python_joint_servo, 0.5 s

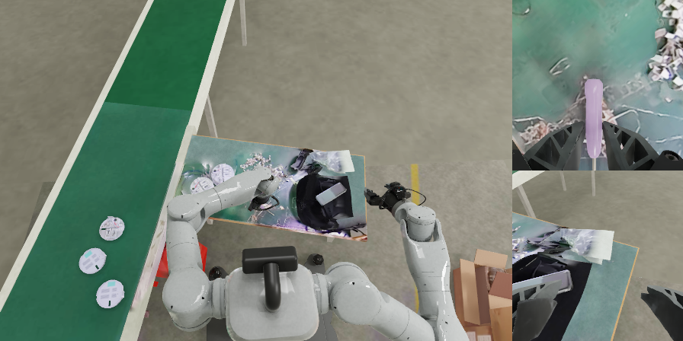R joints -143 -37 143 -117 60 37 17, 389 -442 219, 80 15 -58, 16 -99 -3, 79. L joints 19 -76 5 -73 -163 -23 78, 431 4 25, 5 6 -100, 76 -65 0, 14. Camera -105 27 1299, 49 -1 -87, -5 -100 -2
right.servo_j([-2.497, -0.651, 2.500, -2.045, 1.048, 0.653, 0.291])
right.gripper.move(0.079)
left.servo_j([0.331, -1.333, 0.079, -1.278, -2.845, -0.397, 1.358])
left.gripper.move(0.014)

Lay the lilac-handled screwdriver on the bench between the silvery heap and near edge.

left.servo_j([0.348, -1.342, 0.085, -1.256, -2.840, -0.391, 1.341])
left.gripper.move(0.000)
